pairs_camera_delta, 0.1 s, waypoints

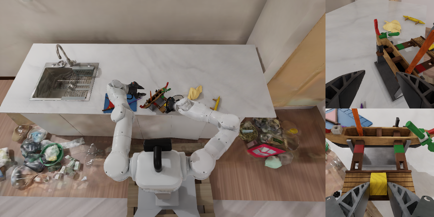R 31 -22 1421, -47 -4 88, 69 -65 33, 24. L -149 -132 1435, 76 4 65, 35 82 -46, 49. Camera 1351, -2 -48 -88

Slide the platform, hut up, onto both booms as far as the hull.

R: position x=-7 y=-6 z=+3 rotation rx=-0.1 ry=+0.0 rz=+0.1 grip=-24 | L: position x=+0 y=+0 z=+0 rotation rx=+0.3 ry=+0.0 rz=+0.1 grip=+1
